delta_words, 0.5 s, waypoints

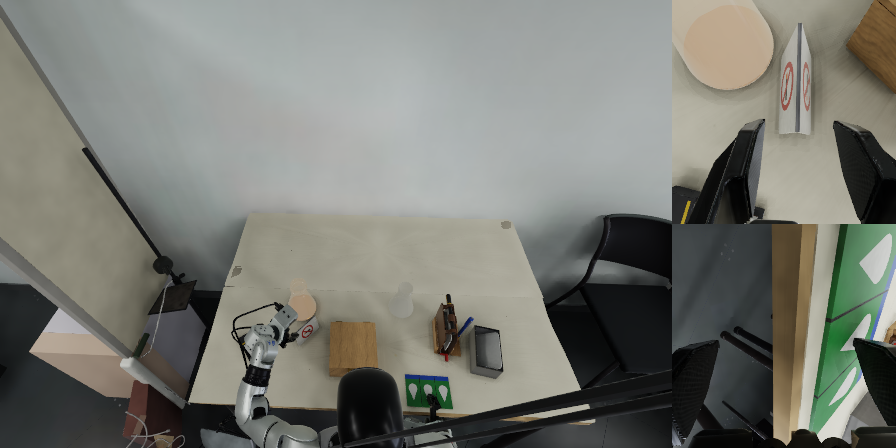R 271 1097 263, 2 69 73, 2 -73 69, 83. L -144 983 459, 43 79 44, 71 0 -70, 42. Camera 1077, 0 73 68, 100 1 0

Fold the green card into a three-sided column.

R left 1 down 6 near 44 tipnear 1 close 1 L right 0
